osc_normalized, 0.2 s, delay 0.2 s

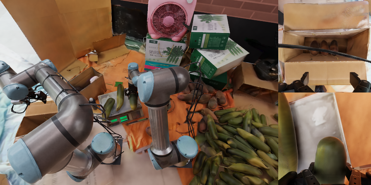R 435 96 146, -28 -1 -96, 8 -100 -2, 65. L 209 652 421, -1 0 -100, -18 98 0, 88. Camera -195 43 1211, 54 0 -84, 4 -100 2

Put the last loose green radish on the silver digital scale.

[-0.001, 0.001, -0.003, 0.000, 0.000, 0.000, 0.42, 0.000, 0.000, 0.000, 0.000, 0.000, 0.000, -1.00]
